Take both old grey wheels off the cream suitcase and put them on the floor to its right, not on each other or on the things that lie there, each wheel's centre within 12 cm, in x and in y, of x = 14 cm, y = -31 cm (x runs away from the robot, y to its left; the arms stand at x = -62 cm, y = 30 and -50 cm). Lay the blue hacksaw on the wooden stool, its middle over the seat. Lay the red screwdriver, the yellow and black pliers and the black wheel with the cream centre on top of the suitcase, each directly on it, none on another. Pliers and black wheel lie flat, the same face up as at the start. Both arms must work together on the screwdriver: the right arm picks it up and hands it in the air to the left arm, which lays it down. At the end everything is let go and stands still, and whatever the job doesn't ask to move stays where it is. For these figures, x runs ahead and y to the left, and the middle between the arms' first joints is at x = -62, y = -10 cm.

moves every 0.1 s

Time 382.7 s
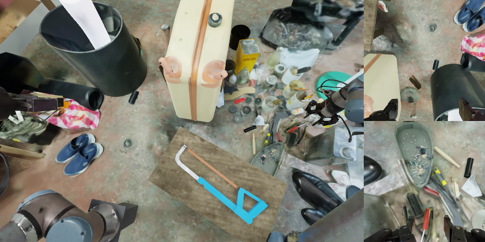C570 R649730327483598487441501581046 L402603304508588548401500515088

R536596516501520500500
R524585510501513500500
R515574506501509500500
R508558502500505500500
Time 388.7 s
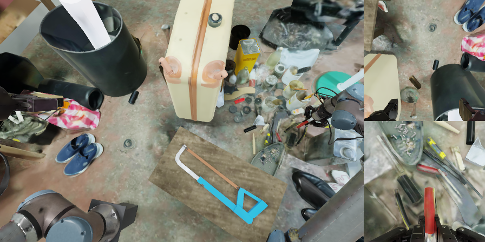C570 R657750332488599493453500588016 L402603304508588548401500515088

R497494500 L508501499500500499462
R495488501 L517503498499500498462
R489475502501499501490 L536506495498501496462
R483464502 L553509493497501494490
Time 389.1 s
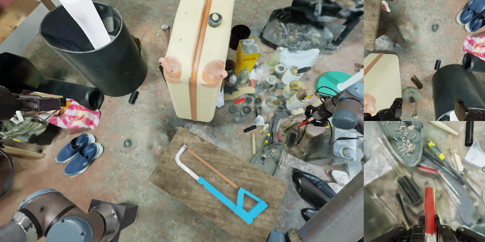C570 R656747332488599493453500588016 L406603304509588547401502515070

R476448501502496503490 L575512489496501491473
R470436499503495504490 L591514487495502489488
R464424495505491507490 L604516485495502488500
R460417492507488509490 L612517484494502487500
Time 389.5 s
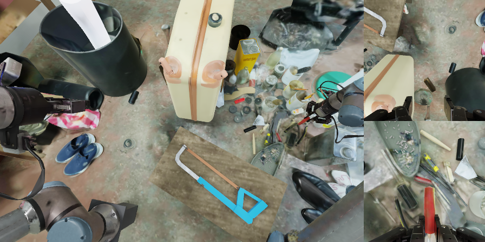C570 R650732332485599495449496586016 L426606302517588544402511516050

R456413488509485512490 L616518483494502486500
R453412485511482514490 L619519482494502486500
R448414483512480516490 L620519481494502486500
R444416482513479517490 L620519481494502486500
